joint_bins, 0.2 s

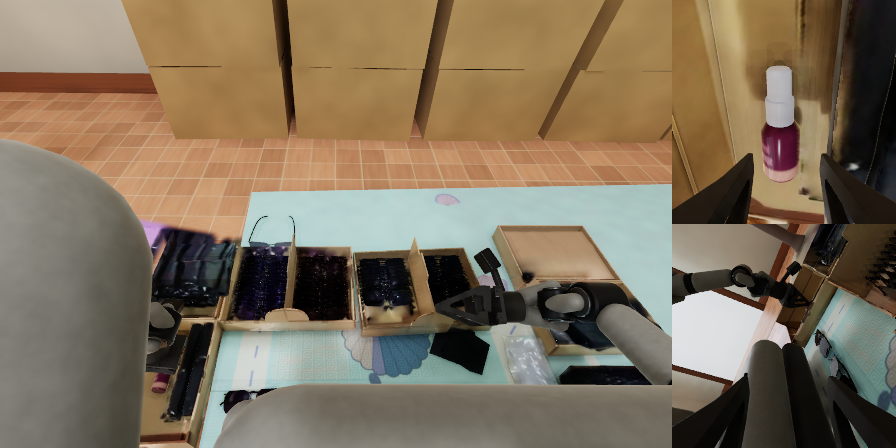R joints 9 48 -6 -98 46 46 -80, 385 -150 211, 3 100 -8, 42 -9 -90, 49. L joints -33 50 -73 -59 81 33 12, 331 420 51, 0 17 -98, -1 -98 -17, 41. Torso joints 49. Base. Camera 64 60 771, 69 -1 -72, 0 -100 1

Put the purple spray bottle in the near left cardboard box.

128 128 128 128 128 128 128 142 113 149 116 93 146 133 144 119 128 128 128 128
